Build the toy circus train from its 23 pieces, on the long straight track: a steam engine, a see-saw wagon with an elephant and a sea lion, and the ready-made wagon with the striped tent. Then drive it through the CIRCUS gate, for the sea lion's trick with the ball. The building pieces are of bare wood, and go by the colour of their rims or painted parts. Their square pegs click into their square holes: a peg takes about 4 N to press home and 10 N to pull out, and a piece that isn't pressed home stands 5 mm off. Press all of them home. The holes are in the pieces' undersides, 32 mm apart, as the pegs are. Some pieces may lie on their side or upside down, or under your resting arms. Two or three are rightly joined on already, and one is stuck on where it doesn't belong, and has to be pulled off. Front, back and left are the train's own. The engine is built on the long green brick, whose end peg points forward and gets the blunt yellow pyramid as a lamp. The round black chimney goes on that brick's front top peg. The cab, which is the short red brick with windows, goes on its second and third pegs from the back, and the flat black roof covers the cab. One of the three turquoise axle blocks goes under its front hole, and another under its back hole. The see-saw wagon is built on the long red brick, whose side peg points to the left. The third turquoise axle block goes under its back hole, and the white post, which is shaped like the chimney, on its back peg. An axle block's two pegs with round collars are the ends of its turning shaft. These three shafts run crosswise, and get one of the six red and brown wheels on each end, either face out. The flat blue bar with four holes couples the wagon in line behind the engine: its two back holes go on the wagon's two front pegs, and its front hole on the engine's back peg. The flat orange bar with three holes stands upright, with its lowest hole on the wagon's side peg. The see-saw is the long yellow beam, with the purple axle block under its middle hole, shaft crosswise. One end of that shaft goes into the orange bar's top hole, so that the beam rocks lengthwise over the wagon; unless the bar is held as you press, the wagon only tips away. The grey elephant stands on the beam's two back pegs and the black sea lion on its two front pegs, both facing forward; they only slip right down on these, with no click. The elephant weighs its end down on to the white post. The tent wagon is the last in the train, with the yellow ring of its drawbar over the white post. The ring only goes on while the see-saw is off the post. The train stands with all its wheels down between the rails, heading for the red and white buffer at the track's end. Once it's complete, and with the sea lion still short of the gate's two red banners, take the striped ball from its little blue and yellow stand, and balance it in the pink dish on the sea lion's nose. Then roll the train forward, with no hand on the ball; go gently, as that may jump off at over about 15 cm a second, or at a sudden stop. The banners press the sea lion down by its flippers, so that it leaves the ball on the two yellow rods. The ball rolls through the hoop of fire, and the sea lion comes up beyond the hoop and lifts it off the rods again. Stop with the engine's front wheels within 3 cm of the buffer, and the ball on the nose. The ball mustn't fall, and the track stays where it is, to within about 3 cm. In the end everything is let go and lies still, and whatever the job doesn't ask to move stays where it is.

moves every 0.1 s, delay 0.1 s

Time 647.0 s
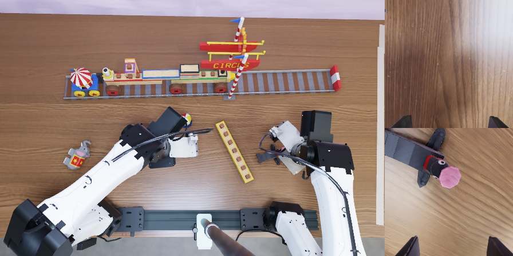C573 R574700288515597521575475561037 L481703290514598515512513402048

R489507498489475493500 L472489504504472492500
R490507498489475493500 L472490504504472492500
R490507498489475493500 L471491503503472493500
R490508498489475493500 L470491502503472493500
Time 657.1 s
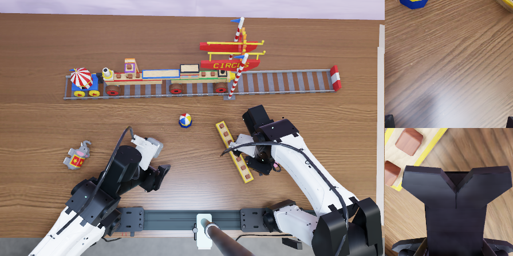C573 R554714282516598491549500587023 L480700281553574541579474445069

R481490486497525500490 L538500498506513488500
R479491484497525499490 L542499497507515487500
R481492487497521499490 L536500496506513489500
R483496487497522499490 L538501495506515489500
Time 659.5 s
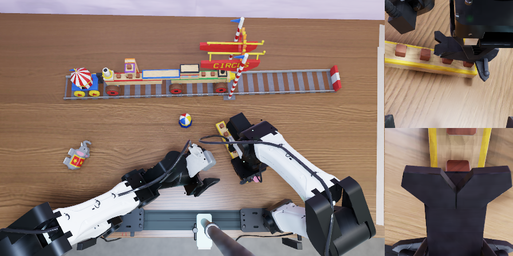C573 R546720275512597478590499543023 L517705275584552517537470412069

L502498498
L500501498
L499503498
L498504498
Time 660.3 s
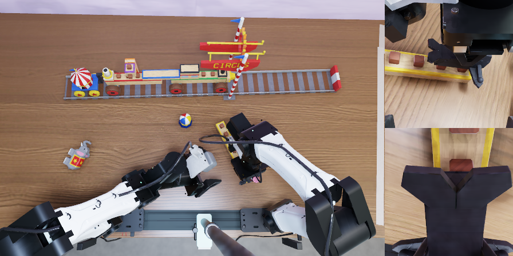C573 R545720274511597477591500541023 L518704275585550516534470411069

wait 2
R501502500
R502505500
R502507501
R502508502
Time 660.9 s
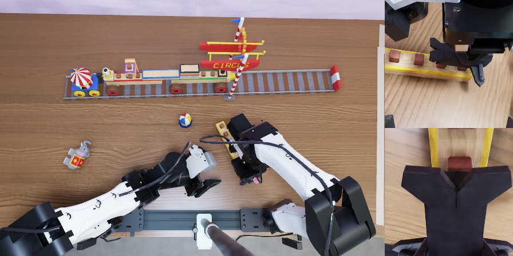C573 R546721274511597476591500541023 L518704274585550516534470411069

R501508503
R500506503
R499504503
R499502504
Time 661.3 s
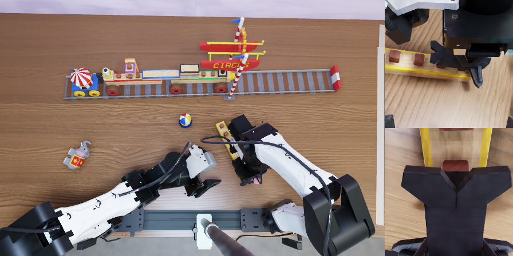C573 R546723274510597476592500540023 L518704274585550516534470411069

R499501503
R500501502
R500501502
R500501502
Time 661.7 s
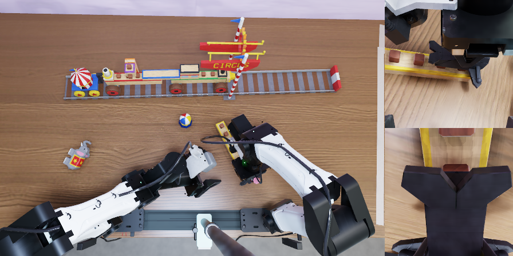C573 R546723274510597476592500540023 L518704274585550516534470411069

hold
hold
hold
hold
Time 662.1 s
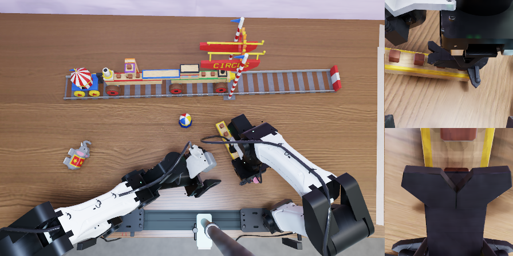C573 R546723274510597477591500541023 L518704274585550516534470411069

hold
R500501501
R500502502
R500503502
R501503501
R501503501
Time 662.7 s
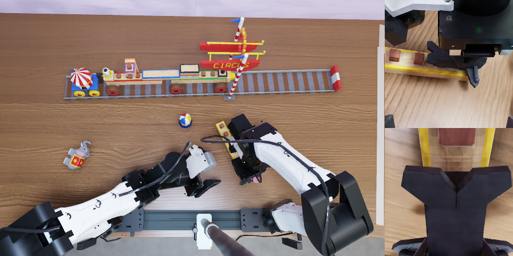C573 R546724275510597476591500541023 L518704274585550516534470411069

R501503500
R501503500
R500502500
R500502501
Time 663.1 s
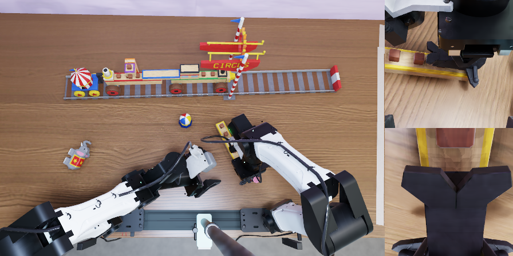C573 R546724275510597476591500541023 L518704274585550516534470411069

hold
hold
hold
hold
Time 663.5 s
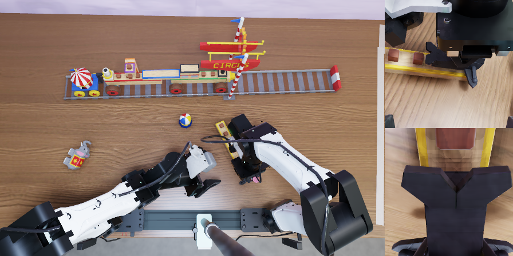C573 R546724275510597477591500541023 L518704274585550516534470411069

R501503499
R501505499501500499490
R501506499
R500505500
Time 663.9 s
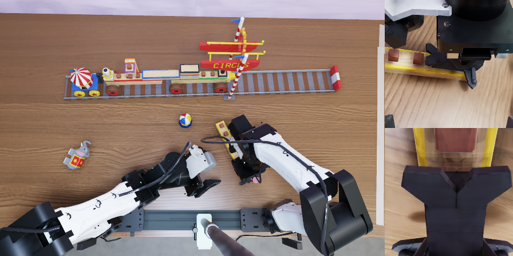C573 R546726275510597477591500541023 L518704274585550516534470411069

R500505500
R500504500
R500504500
R500504500
R500503500
R500502500
R500502500500500499514
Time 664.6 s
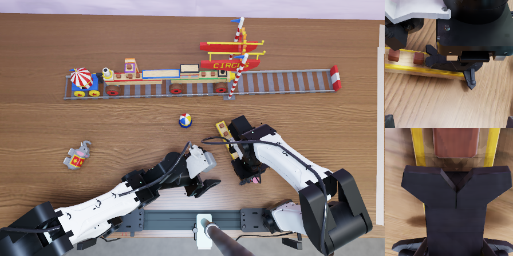C573 R547726275510597477591500541023 L518704274585550516534470411069

R500502500500501499508
R500501500500501499505
hold
hold
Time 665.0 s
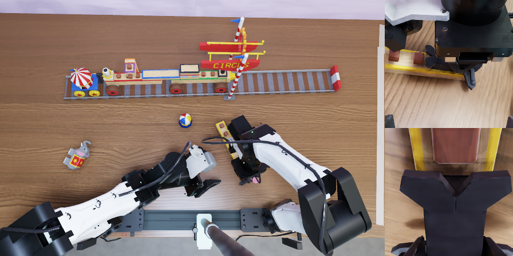C573 R547727275510597477591500541031 L518704274585550516534470411069

hold
hold
hold
hold
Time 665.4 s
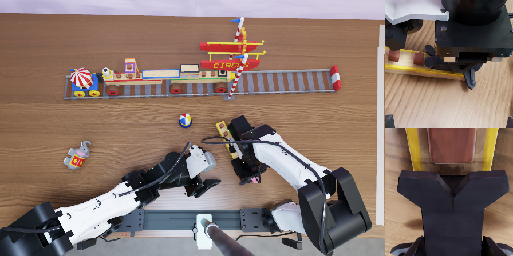C573 R547727275510597477592499540031 L518704274585550516534470411069

hold
hold
R498493506 L491500501498498501500
R495486512 L482500503496495501500
R490476522501500501500 L469502504492491502500
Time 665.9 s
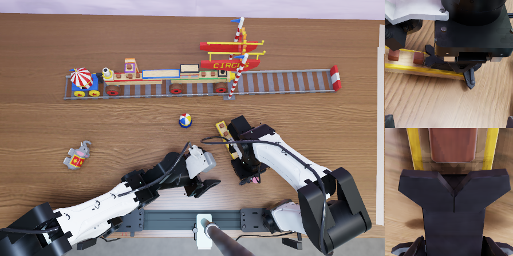C573 R546726275511597477592499540031 L517704274585550516535469411069

R488469528502501501500 L461507506489489503500
R492475520 L468510503489491504500
R499476514504505500500 L466513501487491505508
R504476511508509500500 L462515499484490506508
